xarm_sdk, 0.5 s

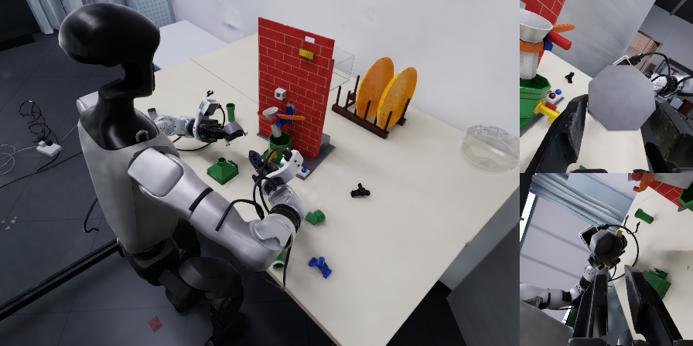R 252 -59 126, 24 97 1, 44 -10 -89, 14. L 262 40 127, 37 -90 21, -84 -23 50, 52. Camera -118 -534 683, 44 54 -72, 77 -64 0
right.set_servo_cartesian([252.4, -58.7, 126.2, -89.6, -27.0, -14.2])
right.set_gripper_position(138)
left.set_servo_cartesian([261.9, 40.3, 127.3, 67.4, -57.3, 41.7])
left.set_gripper_position(518)

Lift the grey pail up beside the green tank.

right.set_servo_cartesian([251.4, -10.6, 135.5, -70.8, -9.8, -5.7])
right.set_gripper_position(132)
left.set_servo_cartesian([258.8, 40.6, 125.4, 67.2, -56.6, 41.6])
left.set_gripper_position(112)
